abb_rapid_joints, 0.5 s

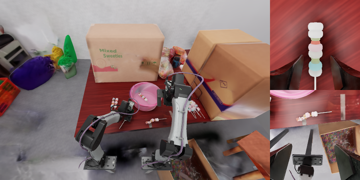R joints -12 87 110 -86 -6 -10, 282 -235 303, 47 1 -88, 0 -100 -2, 87. L joints -25 96 49 -6 2 2, 337 26 25, 53 -28 -80, -47 -88 0, 54. Camera -104 -23 889, 65 -1 -76, 1 -100 2
T_ROB_R: MoveAbsJ [-11.8,86.5,109.8,-86.2,-6.2,-9.8], vmax, fine, tool0;
T_ROB_R: g_MoveTo 87.0;
T_ROB_L: MoveAbsJ [-25.5,96.2,48.7,-5.9,1.5,2.2], vmax, fine, tool0;
T_ROB_L: g_MoveTo 54.1;

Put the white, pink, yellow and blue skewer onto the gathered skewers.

T_ROB_L: MoveAbsJ [-25.5,97.0,48.7,-5.9,1.5,2.2], vmax, fine, tool0;
T_ROB_L: g_MoveTo 19.7;
